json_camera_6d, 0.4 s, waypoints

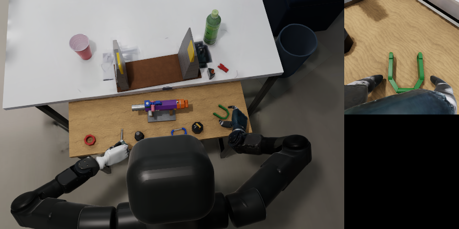R 243 3 1319, -60 -18 78, 55 -79 25, 70, tips -19 85 159, -24 171 172, -25 101 110, -42 106 103, -57 111 98. L -231 145 1276, -5 -38 93, 100 5 8, 38, tips 7 90 166, 4 140 181, 26 102 112, 42 102 104, 58 110 101. Camera 1219, -1 -33 -95
{"right": {"position": [0.243, 0.003, 1.319], "rotation": [-0.573, -0.581, -0.577, 0.553, -0.794, 0.250], "gripper": 0.070, "thumb": [-0.019, 0.085, 0.159], "index": [-0.024, 0.171, 0.172], "middle": [-0.025, 0.101, 0.110], "ring": [-0.042, 0.106, 0.103], "little": [-0.057, 0.111, 0.098]}, "left": {"position": [-0.231, 0.145, 1.276], "rotation": [0.079, -0.925, -0.370, 0.995, 0.053, 0.080], "gripper": 0.038, "thumb": [0.007, 0.090, 0.166], "index": [0.004, 0.140, 0.181], "middle": [0.026, 0.102, 0.112], "ring": [0.042, 0.102, 0.104], "little": [0.058, 0.110, 0.101]}}

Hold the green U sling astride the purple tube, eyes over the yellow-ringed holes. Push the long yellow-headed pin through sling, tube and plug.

{"right": {"position": [0.237, 0.001, 1.327], "rotation": [-0.574, -0.576, -0.583, 0.549, -0.798, 0.249], "gripper": 0.075, "thumb": [-0.019, 0.085, 0.159], "index": [-0.024, 0.171, 0.172], "middle": [-0.025, 0.101, 0.110], "ring": [-0.042, 0.106, 0.103], "little": [-0.057, 0.111, 0.098]}, "left": {"position": [-0.230, 0.144, 1.287], "rotation": [0.077, -0.926, -0.371, 0.996, 0.052, 0.077], "gripper": 0.034, "thumb": [0.007, 0.090, 0.166], "index": [0.004, 0.140, 0.181], "middle": [0.026, 0.102, 0.112], "ring": [0.042, 0.102, 0.104], "little": [0.058, 0.110, 0.101]}}
